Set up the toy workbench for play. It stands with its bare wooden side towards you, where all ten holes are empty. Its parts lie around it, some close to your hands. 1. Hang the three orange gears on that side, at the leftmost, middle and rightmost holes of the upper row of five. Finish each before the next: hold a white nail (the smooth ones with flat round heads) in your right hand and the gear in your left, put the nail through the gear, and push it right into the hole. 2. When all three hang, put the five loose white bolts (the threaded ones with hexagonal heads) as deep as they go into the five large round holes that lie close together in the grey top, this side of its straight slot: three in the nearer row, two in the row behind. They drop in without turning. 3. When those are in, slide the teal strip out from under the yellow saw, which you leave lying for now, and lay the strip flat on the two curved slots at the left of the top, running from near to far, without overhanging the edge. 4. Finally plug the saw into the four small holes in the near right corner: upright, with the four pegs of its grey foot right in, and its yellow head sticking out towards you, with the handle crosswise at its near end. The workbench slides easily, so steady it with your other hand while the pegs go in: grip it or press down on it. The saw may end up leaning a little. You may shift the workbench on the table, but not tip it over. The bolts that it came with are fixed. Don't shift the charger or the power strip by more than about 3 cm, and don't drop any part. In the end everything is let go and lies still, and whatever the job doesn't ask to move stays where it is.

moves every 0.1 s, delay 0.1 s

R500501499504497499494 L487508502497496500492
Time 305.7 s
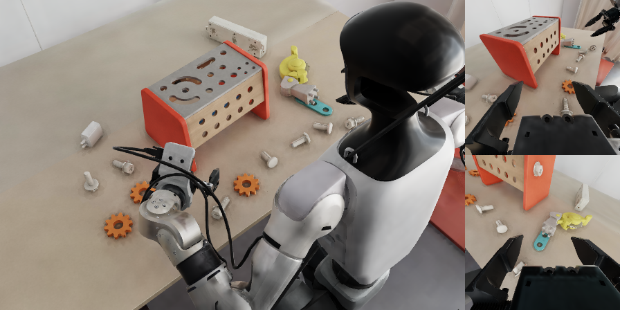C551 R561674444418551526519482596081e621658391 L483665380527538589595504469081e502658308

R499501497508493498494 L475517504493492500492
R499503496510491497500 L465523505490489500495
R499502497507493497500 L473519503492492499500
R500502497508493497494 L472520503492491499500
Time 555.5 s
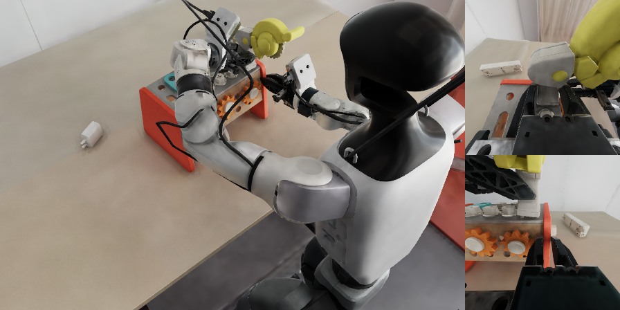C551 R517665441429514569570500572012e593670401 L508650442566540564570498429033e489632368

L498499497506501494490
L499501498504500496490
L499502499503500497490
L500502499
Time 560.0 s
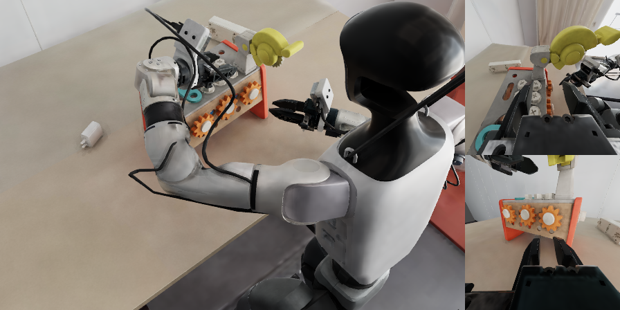C551 R520671424405501530530501595020e608667396 L497640423568534565570497429046e481630350

R502498503 L496483493504500500500
R502498503 L496483494504500500500
R502498503 L496483494504499500500
R502498503 L496483494504499500500
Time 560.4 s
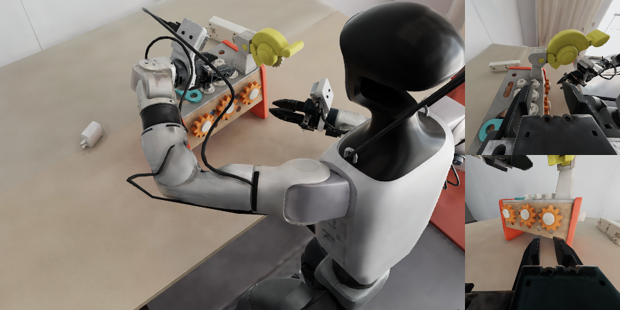C551 R520671424405501530530501595020e609667396 L497638420568535565570496429046e481629348

R502498503 L497484496504500500500
R501498503 L498487499504500500500
R501498502 L498488500504500500500
R501499501 L497488501505499500500
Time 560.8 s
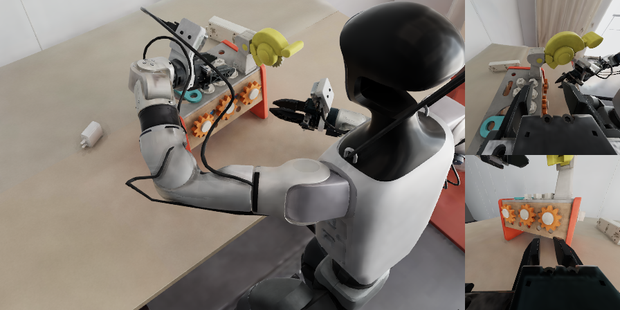C551 R521671425405501531531500595020e609667396 L496637419568535564570496428046e480628347

L497488501505499500500
L497488501505499501500
L498488501504500501500
L498488501504500501500
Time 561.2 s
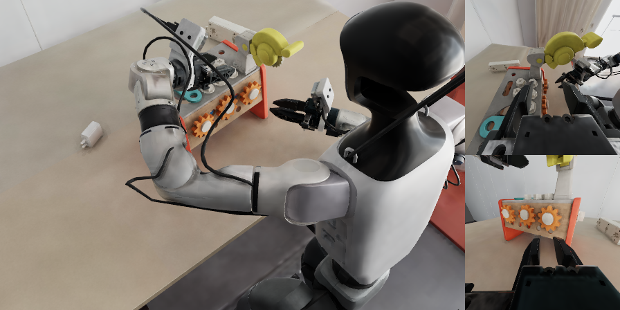C551 R521671425405501531531501595020e609667396 L497637419569534564569496428047e480628347

L497488501504499501500
L497489501504499501500
L497489501504499501500
L497489501504499500500
L497489501504499501500
L497489501504499501500
L497489501504499501500
L497489501504499501500
L497489501504499500500
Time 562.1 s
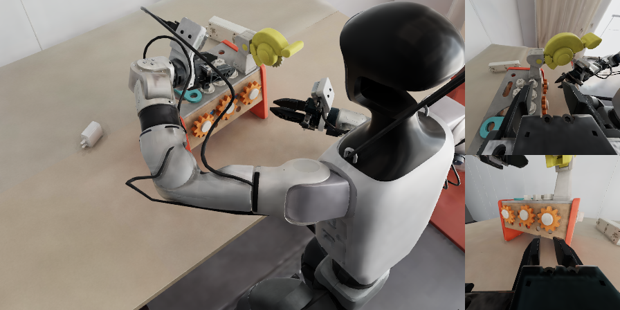C551 R521671425405500531531501595020e609667396 L497636419568534564569496428047e480628347

L498491501504500500500
L498493500
L499494500
L499495500
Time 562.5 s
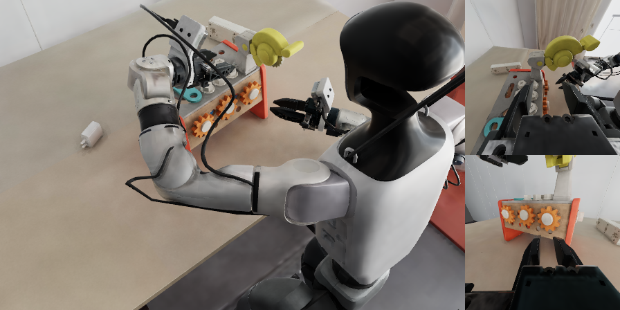C551 R521671425405500531531501595020e609667396 L496635419568533565569498428047e480628347

L499496500
L498496501
L498496501
L498496500
L499496500
L499496500
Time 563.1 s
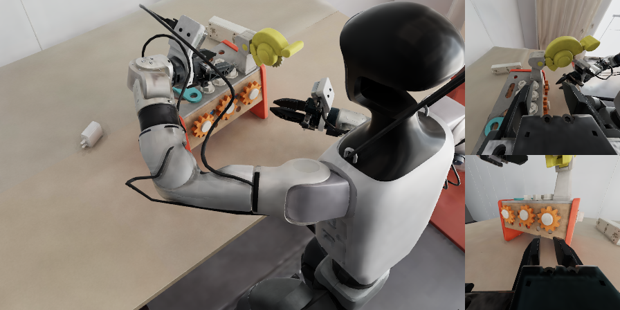C551 R521671425405500531531501595020e608667396 L496635419568533565570498428047e480628347

L499496500
L499496500
L499496501
R490494499501500502488 L499496500
R481488498501500503488 L498496500
R479491501501500502493 L499496500
R484499504 L499496501
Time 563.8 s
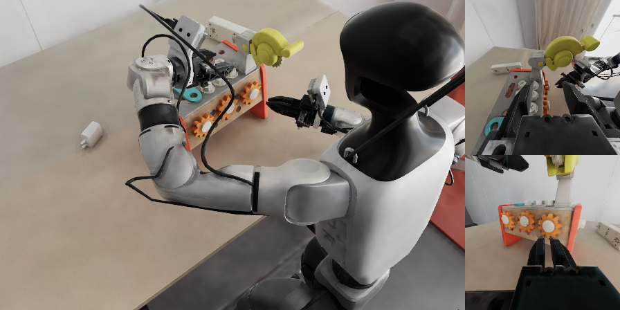C551 R516667425405497531531501595007e606668397 L496635419568533565570498428047e480628347

R491502504 L499496501
R495503501 L499496501
R495499501 L499496500
R493496502 L499496500
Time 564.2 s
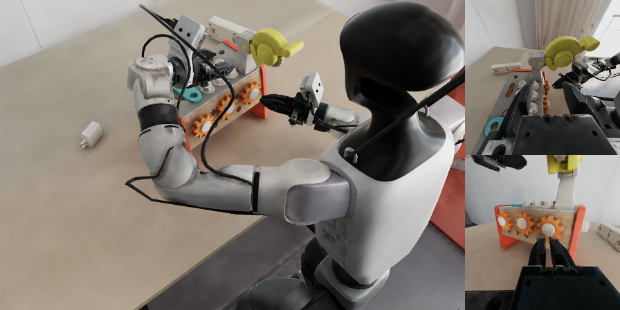C551 R515668427405497532532500595007e603669398 L496635419568533565570498428047e480628347

R492495504 L500496500
R492495506 L499496500
R493495507 L499497500
R493494507 L499497500
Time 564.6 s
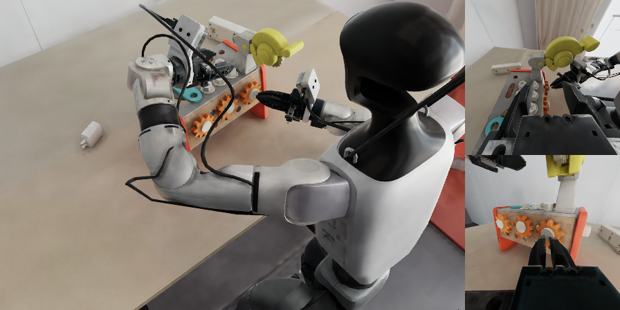C551 R512666428405497532532499595007e601668400 L496635419568533565570498428047e480628347

R495496504 L499497500
R496498502 L499497500
R503499493 L499497500
R509499485 L499497500
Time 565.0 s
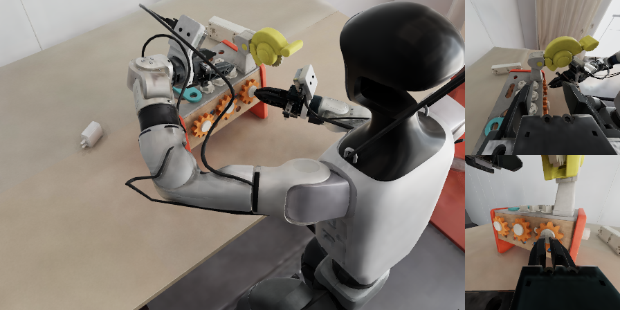C551 R512666429405498532532500595007e600668400 L496635419568533565570498428047e480628347

R499499473500496501500 L499497500
R485498466501494502500 L499497500
R474500464501493501500 L499497500
R470501464501493500500 L499497500
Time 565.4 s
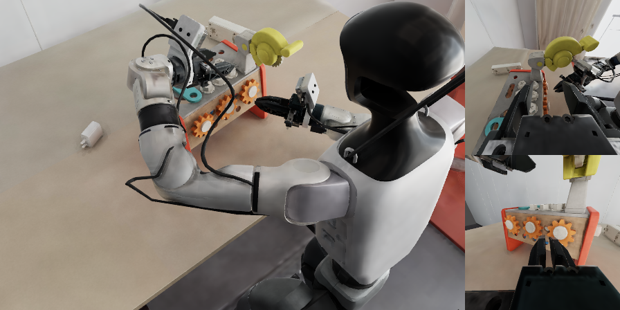C551 R510666420404497528528502596007e600670398 L496635419568533565570498428047e480628347

R477502474501494499500 L499497500
R478505475501494499500 L499497500
R475505472500494499500 L499497500
R478503476500495500500 L499497500
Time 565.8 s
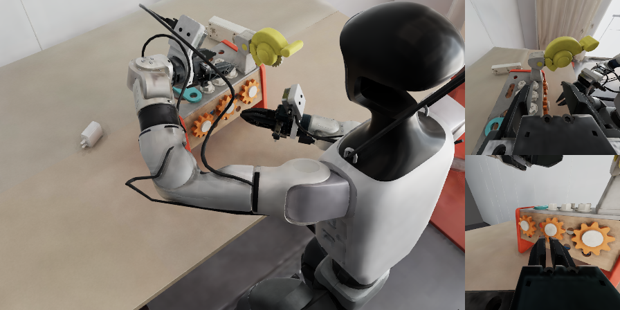C551 R501666411403497522522501598007e593672397 L496635419568533565570498428047e480628347

R477504475501495499500 L499497500
R475505472501494499500 L499498500
R478503474501494499500
R481504485501496499500
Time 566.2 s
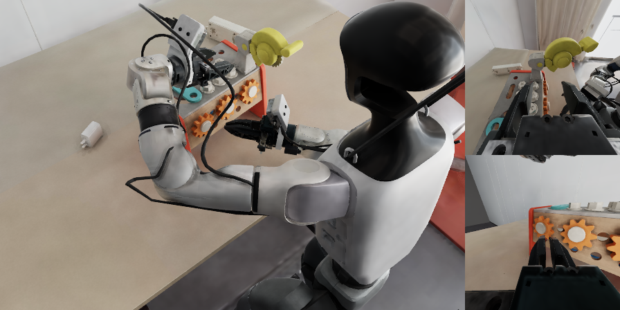C551 R494667404401497517517501599007e586673396 L496634419568532566570499428047e480628347

R480504494501497499500e481501496
R484502496
R492500497
R495496500
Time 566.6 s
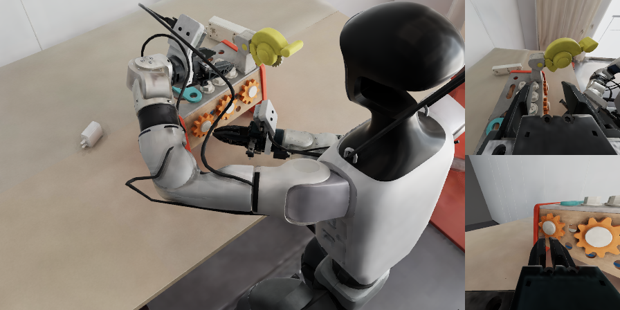C551 R490669403401499516516501599007e582674395 L496634419568532566570499428047e480628347

R493492500
R491492502
R491492502
R491492502
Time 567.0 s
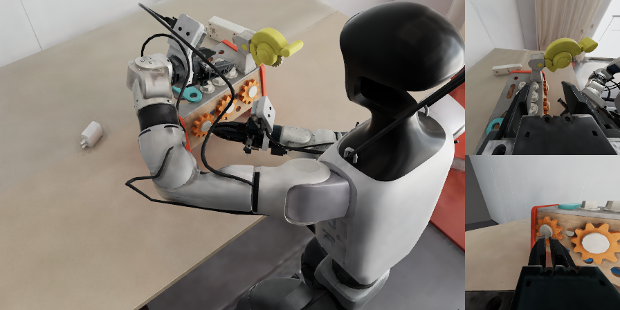C551 R488667405401498516516499599007e580673396 L496634419568532566569499428047e480628347

R491492502
R493494500
R495495498
R504496491
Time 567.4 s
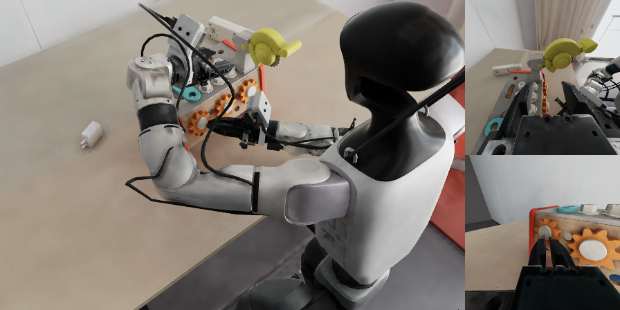C551 R487666406401498515515500599007e580673396 L496634419568532566570499428047e480628347

R511497484
R523498490500500501500
R529499500501502501500
R532499512501503501509
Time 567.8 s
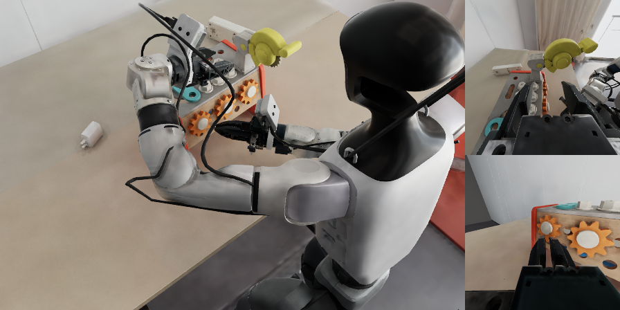C551 R492668405401500517517501599007e584674395 L496634419568532566570499428047e480628347

R531497518500504502509
R520494513500502503506
R520496513500502502506
R524498516500503501505
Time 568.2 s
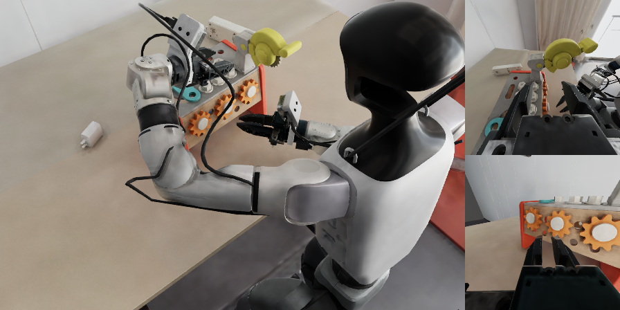C551 R503669412403500523523500597017e595672396 L496634419568532566570499428047e480628347

R521498514
R519497514499502502506
R518498513499502502506e514498494
R520500515499503501500e515497493
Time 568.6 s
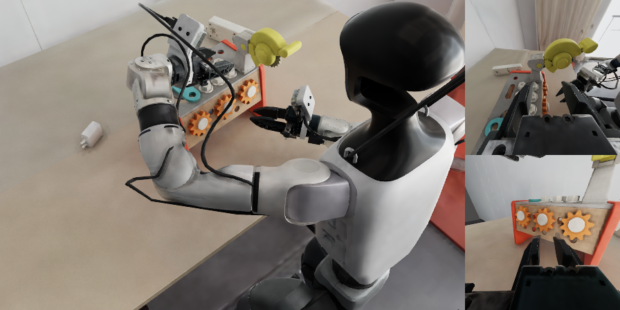C551 R512671418404501527527500596024e601671395 L496634419568532566570499428047e480628347

R512496509
R510496507501501502505
R509498506500501502505
R510500507
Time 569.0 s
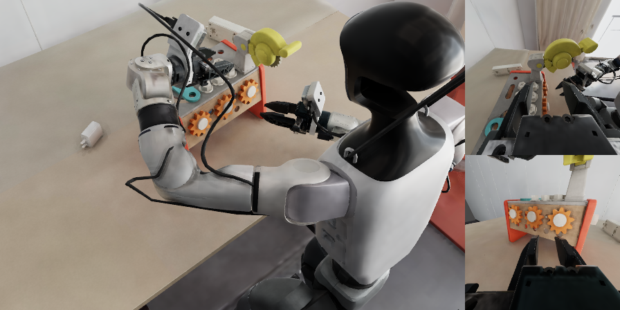C551 R517670422405500530530500595028e605670394 L496634419568532566570499428047e480628347

R508501507499501500500
R507501505
R506501504500501500500
R506500504
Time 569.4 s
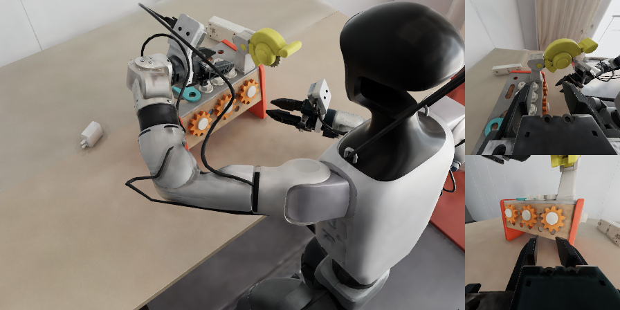C551 R520671424405500531531500595028e607669393 L496634419568532566570499428047e480628347

R506500505
R505501504499501500500
R503500502
hold
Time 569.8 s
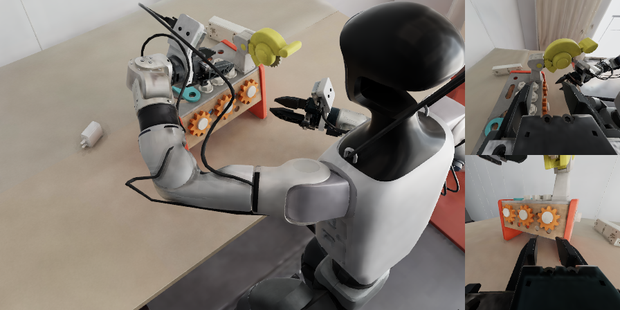C551 R522671425405500532532500595029e608668393 L496634419568532566570499428047e480628347

hold
hold
hold
hold
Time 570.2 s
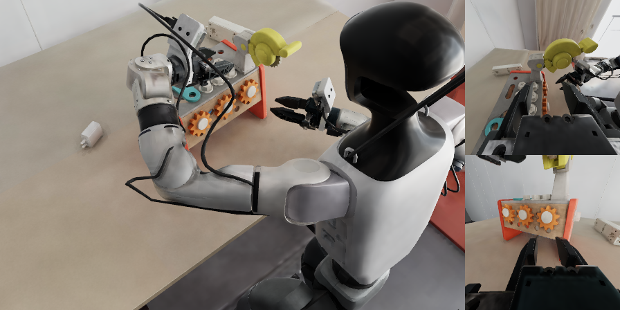C551 R522671425405500532532500595029e608668393 L496634419568532566570499428047e480628347

hold
hold
hold
hold
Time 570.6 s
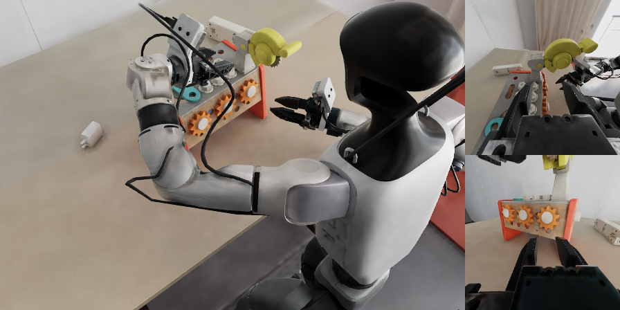C551 R521671425405500532532500595029e608668393 L496634419568532566570499428047e480628347

hold
hold
hold
hold
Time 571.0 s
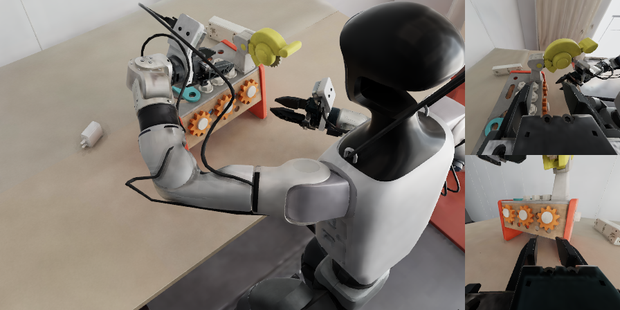C551 R522671425405500532532500595029e608668393 L496634419568532566570499428047e480628347

done
